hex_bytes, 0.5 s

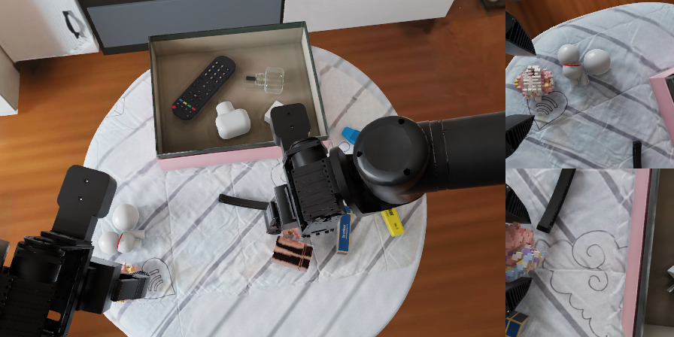R 72 746 219, -1 100 7, 98 0 21, 58. L -191 672 123, 6 97 24, 96 0 -27, 66. Camera 754, 0 92 39, 100 0 0

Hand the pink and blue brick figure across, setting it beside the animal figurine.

8477CF4CD97C7A4826D2C8008008008008008004CD
